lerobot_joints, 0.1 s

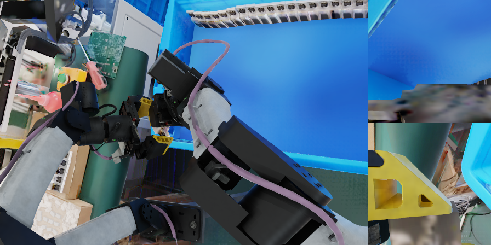R joints 49 121 73 -2 -45 50, 231 216 239, -24 81 -54, 15 -52 -84, 24. L joints 20 80 42 -53 34 -105, 219 213 244, 17 -53 -83, 83 54 -17, 82. Camera 147 -192 882, 11 48 -87, 6 -88 -47
{"right_j1.pos": 49.2, "right_j2.pos": 120.9, "right_j3.pos": 73.5, "right_j4.pos": -2.4, "right_j5.pos": -45.0, "right_j6.pos": 50.3, "right_grip.pos": 26, "left_j1.pos": 20.1, "left_j2.pos": 80.1, "left_j3.pos": 42.0, "left_j4.pos": -53.3, "left_j5.pos": 33.6, "left_j6.pos": -105.4, "left_grip.pos": 86}

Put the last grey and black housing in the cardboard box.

{"right_j1.pos": 49.2, "right_j2.pos": 120.9, "right_j3.pos": 73.5, "right_j4.pos": -2.4, "right_j5.pos": -45.0, "right_j6.pos": 50.3, "right_grip.pos": 10, "left_j1.pos": 20.1, "left_j2.pos": 80.1, "left_j3.pos": 42.0, "left_j4.pos": -53.2, "left_j5.pos": 33.5, "left_j6.pos": -105.4, "left_grip.pos": 70}
